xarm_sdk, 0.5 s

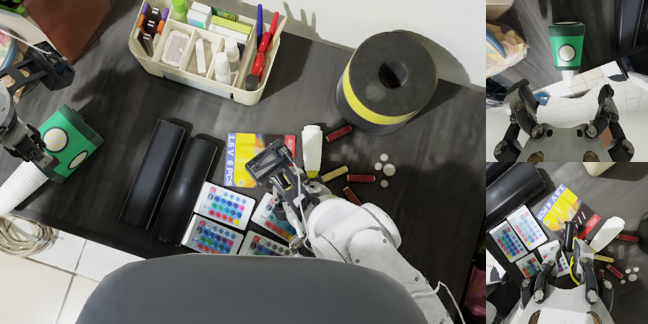R 319 -76 53, 43 35 -83, 63 -78 0, 22. L 369 325 170, -2 1 -100, -68 -73 0, 116. Camera 188 -9 1065, 17 0 -99, 2 -100 0
right.set_servo_cartesian([318.7, -76.0, 53.3, -180.0, -33.9, 39.0])
right.set_gripper_position(157)
left.set_servo_cartesian([369.3, 325.2, 169.8, 179.8, 1.0, -43.0])
left.set_gripper_position(817)

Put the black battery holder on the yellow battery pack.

right.set_servo_cartesian([333.3, -22.7, 49.5, -180.1, -34.1, 42.0])
right.set_gripper_position(0)
left.set_servo_cartesian([369.0, 325.2, 169.6, 179.7, 1.0, -43.0])
left.set_gripper_position(819)
